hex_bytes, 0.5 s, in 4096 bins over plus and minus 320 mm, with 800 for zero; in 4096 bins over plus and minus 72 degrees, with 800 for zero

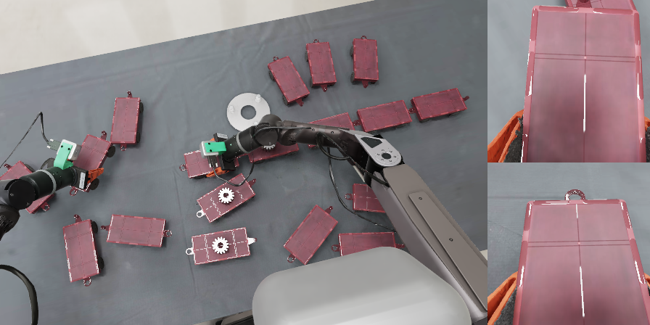R -103 891 272, -74 64 -17, -23 0 97, 75. L -432 833 239, 21 84 51, 94 -3 -33, 75. Camera 923, 0 96 29, 100 0 0

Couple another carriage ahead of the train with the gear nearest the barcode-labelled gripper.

8008008008008008006058159A383A5FA7F6AE6621
